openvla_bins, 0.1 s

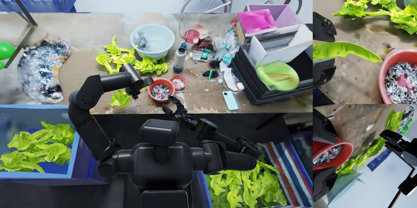R 66 -19 1114, -63 -60 49, 49 -80 -34, 51. L -169 -79 1124, -22 4 98, 49 87 7, 36. Camera 1073, 2 -49 -87

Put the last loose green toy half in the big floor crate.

119 118 125 134 134 115 161 128 128 128 128 128 128 29
